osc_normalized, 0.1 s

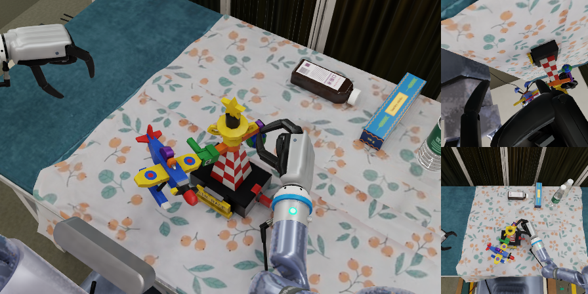R 464 -28 150, 7 99 13, 98 -10 17, 0, tips -35 83 124, -35 109 130, -33 84 80, -50 84 71, -68 90 65. L 361 325 167, -12 -74 -66, 89 -37 26, 62, tips 47 50 130, 50 130 139, 39 83 79, 54 84 68, 70 91 59. Camera 9 -247 822, 48 32 -82, 55 -83 0

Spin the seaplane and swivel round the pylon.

[0.011, 0.042, 0.001, 0.017, -0.012, 0.071, 1.00, 0.000, 0.000, 0.000, 0.000, 0.000, 0.000, 0.000, 0.000, 0.000, 0.000, 0.000, 0.000, 0.000, 0.000, 0.000, 0.000, 0.000, 0.000, 0.000, 0.000, 0.000, -0.40, 0.000, 0.000, 0.000, 0.000, 0.000, 0.000, 0.000, 0.000, 0.000, 0.000, 0.000, 0.000, 0.000, 0.000, 0.000]
